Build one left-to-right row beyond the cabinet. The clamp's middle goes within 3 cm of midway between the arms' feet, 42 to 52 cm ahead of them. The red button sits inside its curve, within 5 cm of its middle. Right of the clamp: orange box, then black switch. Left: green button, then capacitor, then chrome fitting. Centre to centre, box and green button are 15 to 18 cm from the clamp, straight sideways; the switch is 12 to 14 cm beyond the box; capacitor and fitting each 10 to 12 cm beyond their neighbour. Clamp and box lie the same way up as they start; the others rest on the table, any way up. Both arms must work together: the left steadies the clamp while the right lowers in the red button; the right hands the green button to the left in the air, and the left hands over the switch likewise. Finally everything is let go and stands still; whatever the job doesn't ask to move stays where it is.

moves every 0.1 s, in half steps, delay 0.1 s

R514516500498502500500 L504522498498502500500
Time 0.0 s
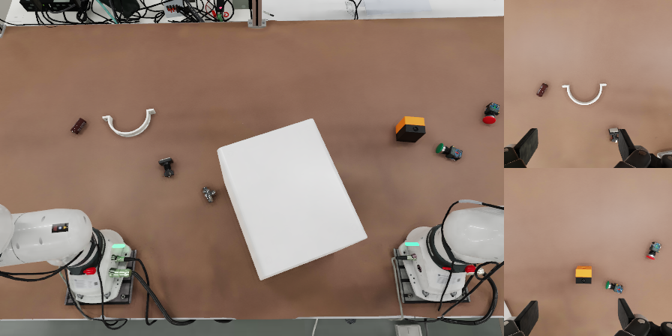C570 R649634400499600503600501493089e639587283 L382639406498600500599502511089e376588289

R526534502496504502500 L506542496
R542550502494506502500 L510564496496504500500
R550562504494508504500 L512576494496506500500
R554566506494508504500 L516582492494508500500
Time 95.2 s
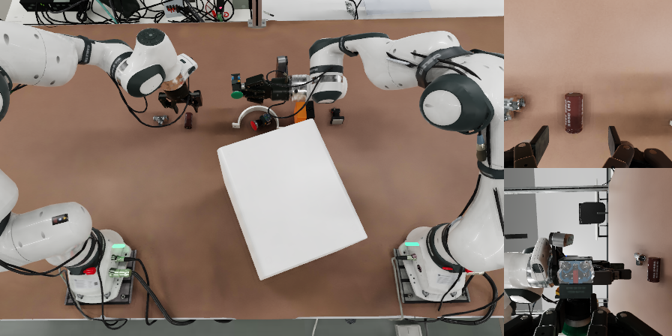C570 R482713397400500499500600500031e607628337 L441738394511599498599489502079e370603321

R502502494 L512386512504498452500
R502502494 L506400506506498454500
R502502494 L510432498506498454500
R500502496 L518454494504498452500
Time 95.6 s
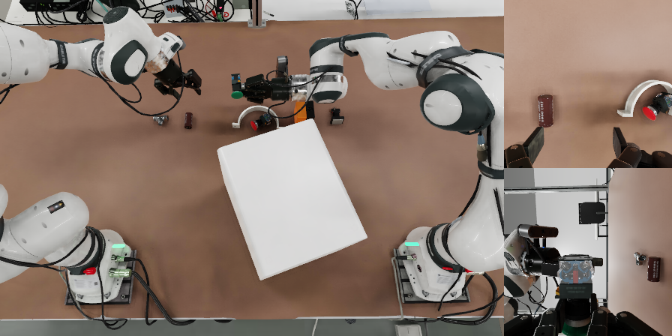C570 R482713397400500499500600500031e607628337 L445720399537593499593463501079e361601316

L528468494502498448500
L540472498500498442500e384560526
L546470502500498438500e370582538
L548464504500498436500
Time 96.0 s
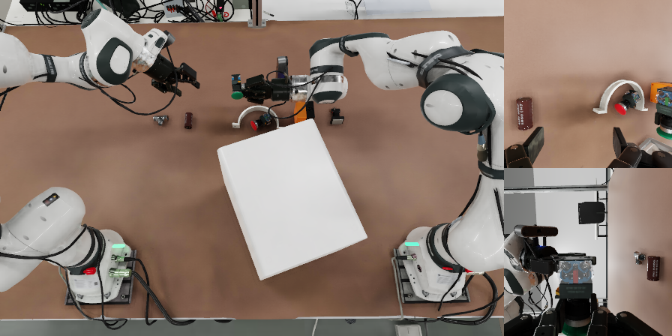C570 R482713396400500499500600500031e607627336 L448716400557583501582443501079e349606317

L550458506500498434500
L550452506500498434500
L550446506500498432500
L550442508500498432500
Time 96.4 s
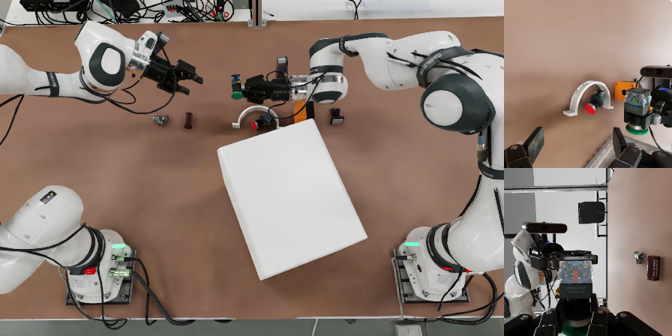C570 R482713396400500498500600500031e607627336 L454714401577564500564423501079e334621323

L548440512502496432500
L546440518502496432500
L544454520502494432500
L540468524502494430500
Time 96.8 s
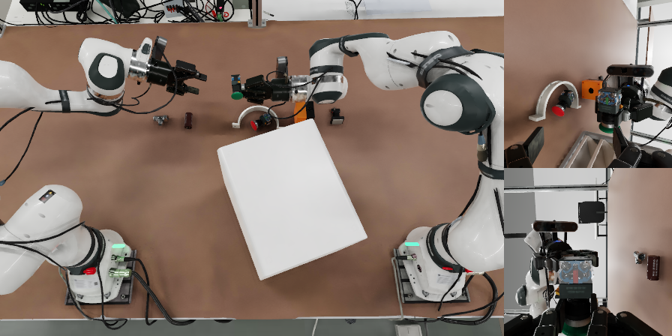C570 R482713396400501498501600500031e607627336 L460711401591540499540409500079e322643328

L540488524500494432500
L542502526500494432500
L554498524500494442500
L566490524500494452500e532634520
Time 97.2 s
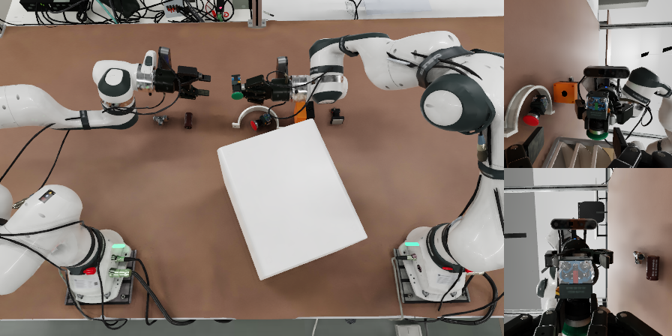C570 R483713396400501498501600500031e607627336 L466716403599513499514401501079e319669331

L574476522502494468500e544570532
L570468520504496484500
L556464516
L540462518
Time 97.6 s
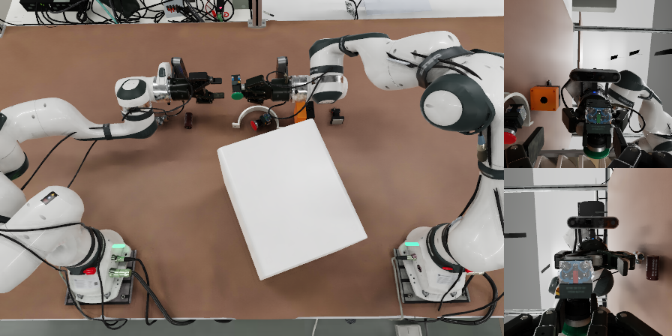C570 R482713396400501498501600500031e607627336 L478718403600500500500400502079e324683334

L528462518e524458526
L520466516e518454522
L516472512
L512474510504500506500
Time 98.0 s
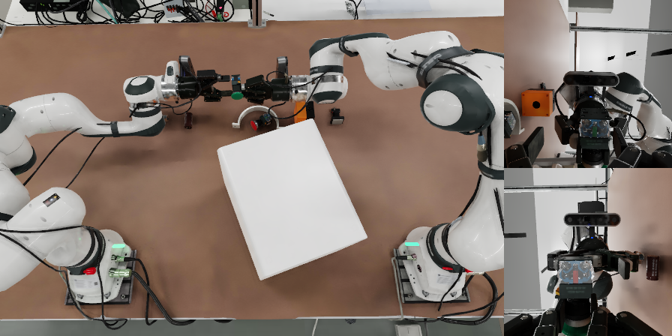C570 R482713396400501498501600500031e607627336 L483717404600497501497400502079e328682337

L510474508504500506500
L510472508504498506500e514442518
L512472508504498506500e514438518
L508474506504500506500
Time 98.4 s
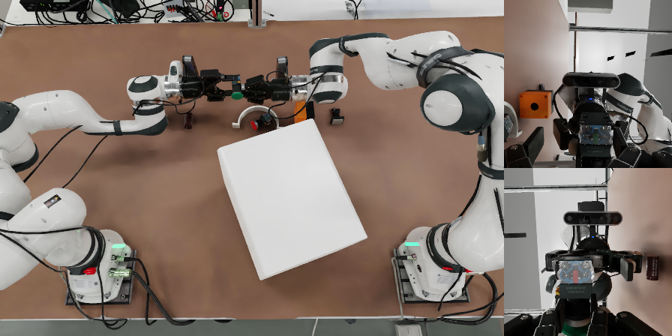C570 R482713396400501498501600500031e607627336 L486716405600496502496400502079e331680339

L504476504504502508500
L496476506504500508500
L492476504504500506500
L492476504504500506500
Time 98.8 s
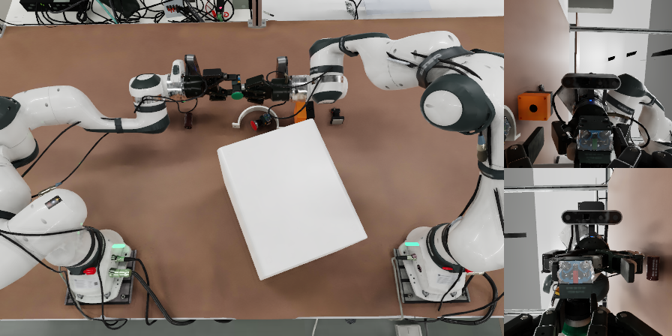C570 R482713396400501498501600500031e607627336 L487716405600498502498400502079e332678341

L492476502504500504460
L492478502502500504460
L494484498502500504460
L496492494500500504460
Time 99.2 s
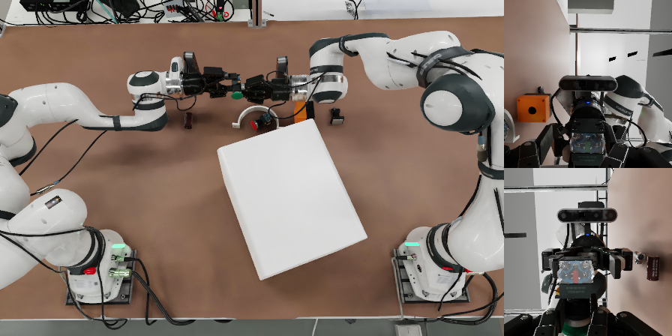C570 R483713396400501498501600500031e607627336 L486713407600499502499400500046e332675341

L498500490500502502460
R498496498 L498506488498500502461
L500508490498500500463
L500508490498500500463
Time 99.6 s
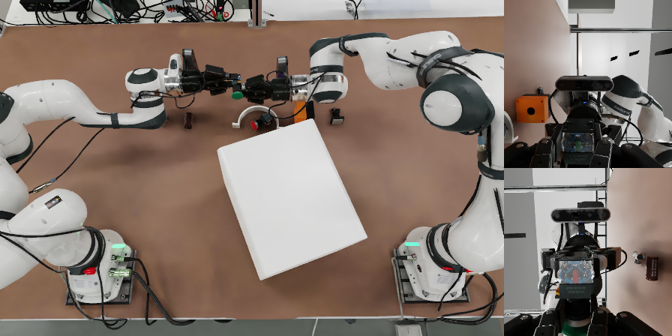C570 R483713396400501498501600500031e607627336 L486712407600500502500400499037e332673341

L500508490498500500463
L502506492
L502506494
R502496504 L502506496
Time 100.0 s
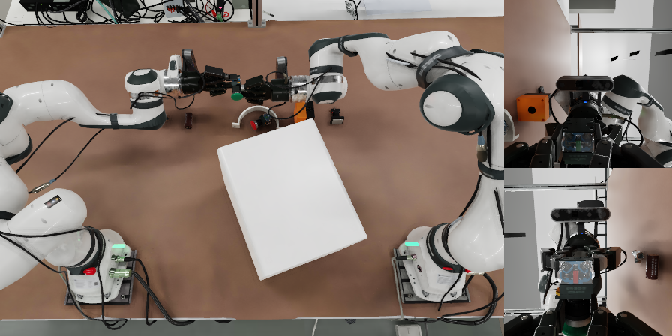C570 R482713396400501498501600500031e607627336 L486713406600500502500400500037e332673341

R502496506 L502506496
R502496506 L502504496
R502496506 L502504498
R502494506 L502504498
R502494506 L502504498
R502494506 L502502498
R502494508
R502494508
R502494508
R502494508
R502494508
R502494508
R502494508
R500494508
R500494506500502502532
R500494506500502502532
R504494506500502502532 L498502498
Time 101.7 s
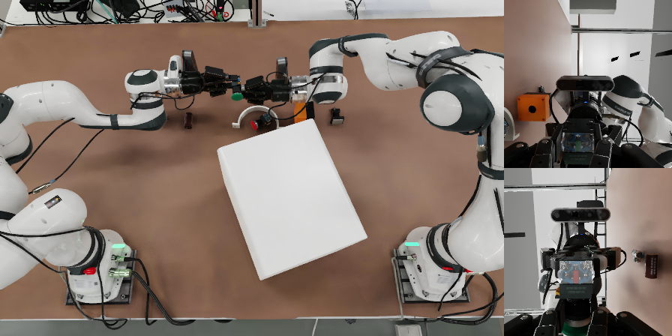C570 R483713396400501498501600500038e607627336 L486713406600500502500400501037e332673341

R506500502500502502525 L496500500e502480502
R534510494500502498512 L468506500502502508490e492442496
R566518494 L442508500502502518490
R580520494 L430512498504504524490
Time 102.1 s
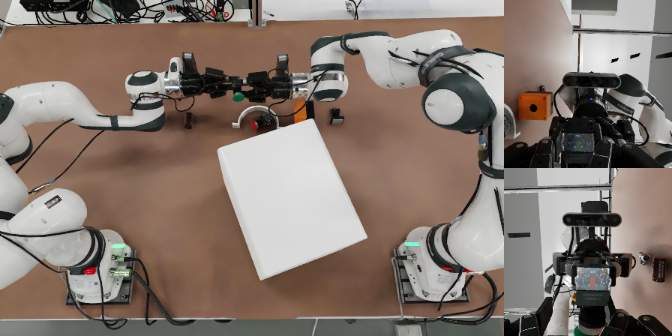C570 R484711398400498499498600500063e609627337 L485714406600501503501400503037e331672341

R594518488500500486500 L428520494502506540490
R500500500500500500500 L500500500500500500490
R500500500500500500500 L500500500500500500490
R482514480 L504484510
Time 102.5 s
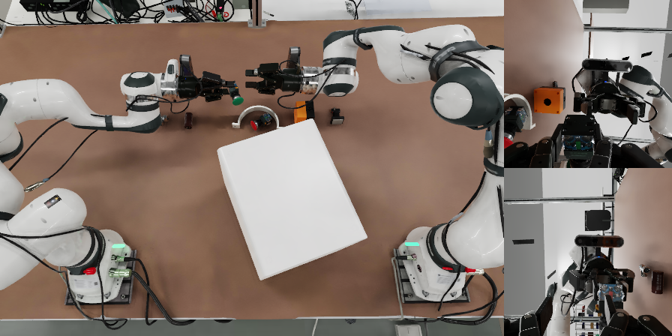C570 R491706406400495503495600502063e612626338 L483719402600507501507400504037e330668340

R482532470496496496500 L502478518502498494490
R486542466494496494500 L500474526504496494490
R488546464494496494500 L500470530506496494490
R488546464494496494500 L500470530506496494490
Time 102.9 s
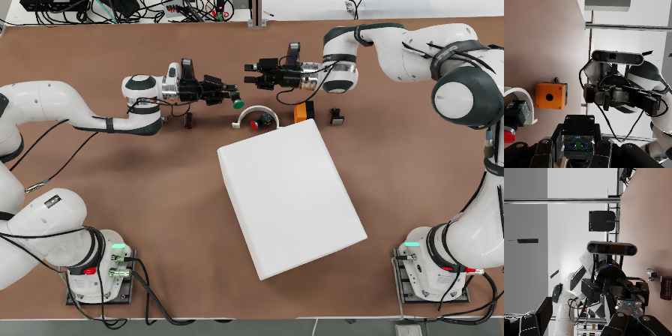C570 R491704407400494503494600503063e612626338 L483720401600507500507400505037e330669340

R488546464494496494500 L500470530506496494490
R488544464494496494500 L498472530506496494490
R490536470496498494500 L498478528504496496490
R494522480498498494500 L498486520
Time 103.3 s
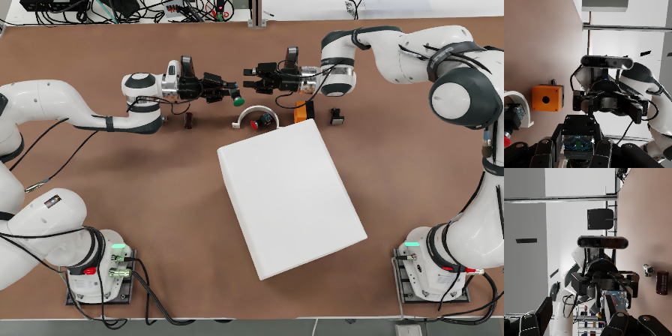C570 R489709403400495501495600500063e612627338 L483717403600506501506400503037e330669340

R500510494 L498494512
R504500502
R506496504
R506494504
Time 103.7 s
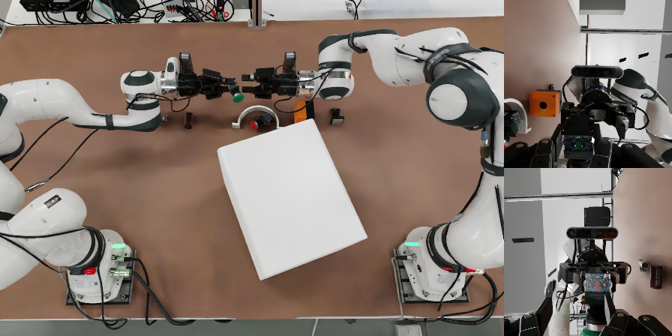C570 R489711402400497501497600500063e611628338 L483716405600505502505400502037e330669340

R504492500
R502492498
R500494496
R500498496
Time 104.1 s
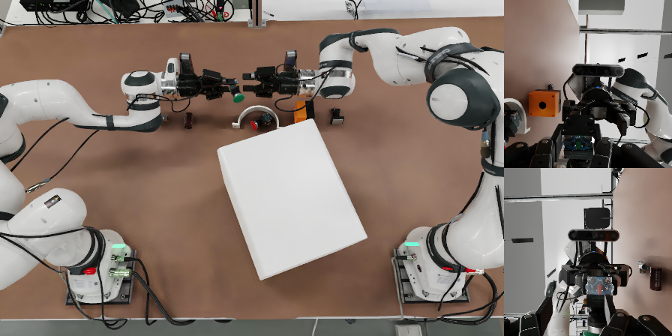C570 R489710403400497502497600501063e611627338 L483716405600505502505400502037e330670340

R500502494
R502502496
R502502496
hold
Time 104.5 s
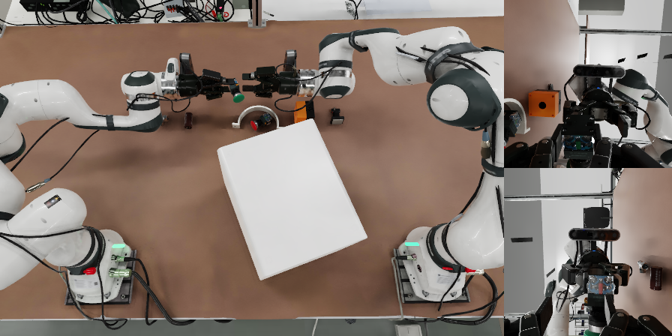C570 R489710402400497501497600501063e611627338 L483716405600505503505400503037e330670340

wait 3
R506500500
R512500500
R520500500 L494500498
R524498500 L490500498
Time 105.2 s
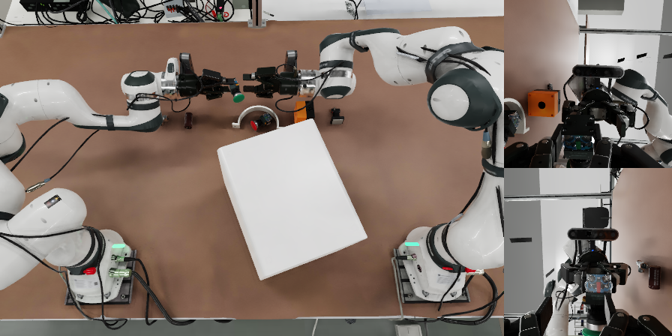C570 R490711402400498502498600500063e611626338 L483716405600505502505400503037e330670340

R528496500 L482500498e496472496
R532494498 L476500498e492466494
R548494496 L458506496500502508490
R562494496 L444514492498504518490
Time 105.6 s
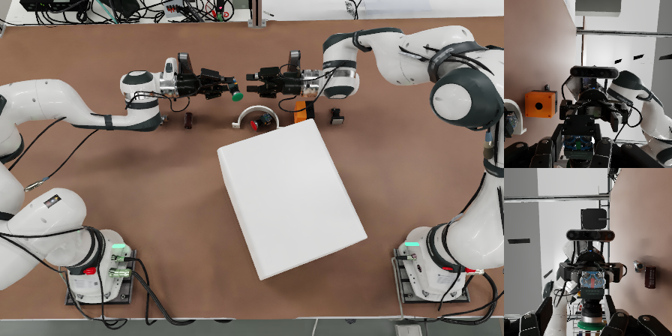C570 R493711403400499502499600500063e612625337 L481715405600503503502400503037e329667339

R576496494500498490500 L444528488496508534490
R582498490502496478500 L450538482492510548490
R572496484502496464500 L464544474490512560490
R560496482498496454500 L474548470488514566490
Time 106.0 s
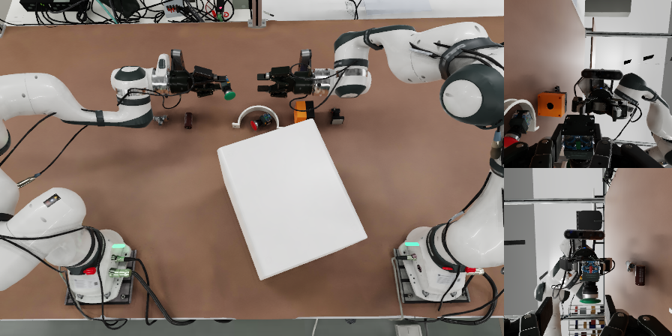C570 R504713404400507503507600501063e616620334 L474717407599514502514401505037e331656339

R546494478498496448500 L480552472490516570490
R538496478498496446500 L482556476490516572490
R534500478498496444500 L478556482490516572490
R532504480496496446500 L474552490492514570490
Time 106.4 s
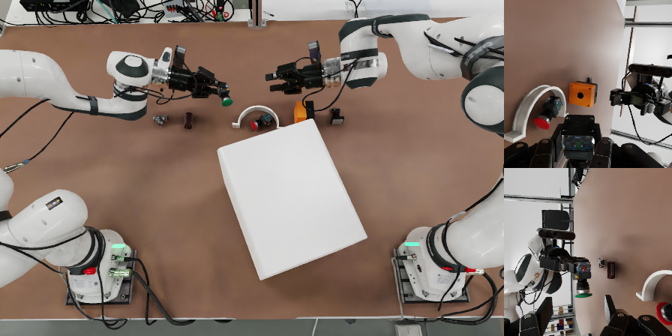C570 R511712402406534503534594501063e616610325 L473723403591541493542410509037e342635338

R534506482496498446500 L472548500492512568490
R534508486496498446500 L472544506492510566490
R534510488498498446500 L472542508492510566490
R534508490498498446500 L472538510492510564490
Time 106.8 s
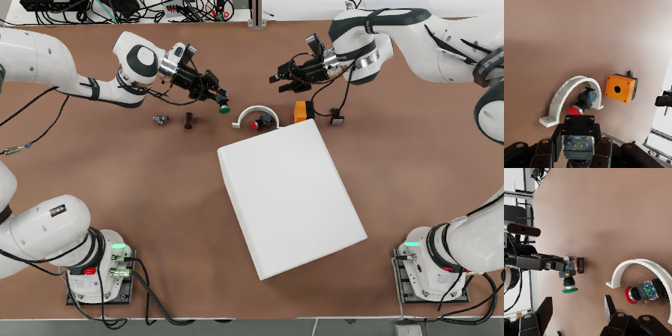C570 R517713401419559501559581501063e615604317 L471730401574566484567426509037e359621336

R534508490498500446500 L472538510492510562490
R534508490498500446500 L472536512492508562490
R534508490498500446500 L472538512492508560490
R534510490498500446500 L472540514492508560490
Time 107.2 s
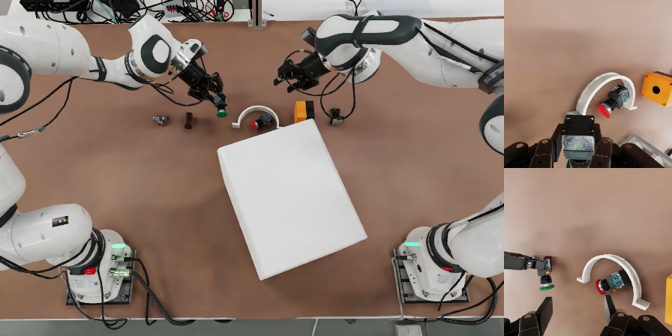C570 R523714399440580501580560501063e613601312 L469735400551582476586449507037e374617335

R534510492498500446500 L472540514492508560490
R532510494498500448500 L470542516492508560490
R530508496498498448500 L474544518492508560490
R526506500498498450500 L478546522492506556490
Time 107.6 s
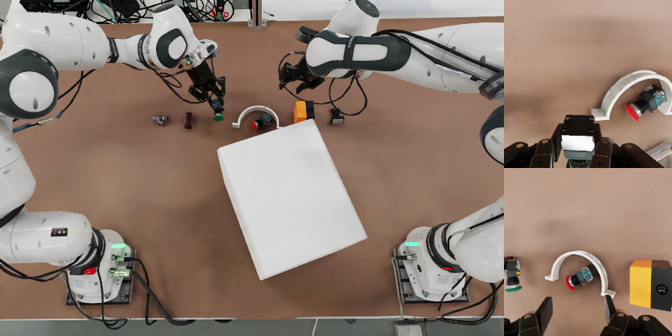C570 R529715397464593501593536501063e611600308 L466738398525592469597475504037e386618336

R518506506498498462500 L484546526494504544490
R512506510498500466500 L486546528496502532490
R514510512498500468500 L484542530498500526490
R514512514498500466500 L478538528500500524490
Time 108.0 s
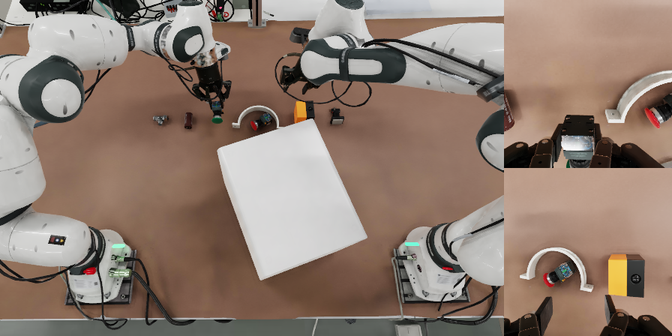C570 R534714395480598500598520501063e609600306 L466741398510593464600490501037e393623338

R508514516498500468500 L480532528502500524490
R504516518500498470500 L484526526502498520490
R502518522500498470500 L486522524504498516490
R498520522500500476500 L486520524504498514490
